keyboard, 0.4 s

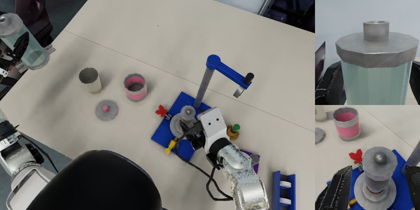R 89 560 209, -44 44 78, 88 1 48, 56. L -359 458 397, 32 -14 94, 94 -5 -32, 64. Camera 697, 0 92 40, 100 0 0

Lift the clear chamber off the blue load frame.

R> a2 f2 w4 L> d1 f46 w9 q6 x14
